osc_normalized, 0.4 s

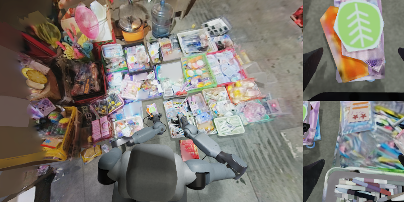R 434 -215 174, 56 23 -80, 37 -93 -1, 101. L 482 2 78, 62 17 -77, 32 -95 4, 101. Camera 71 3 1504, 36 2 -93, 5 -100 0

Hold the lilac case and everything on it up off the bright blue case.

[0.000, 0.000, 0.000, 0.000, 0.000, 0.000, -1.00, 0.019, 0.006, -0.143, -0.009, -0.001, 0.004, -1.00]
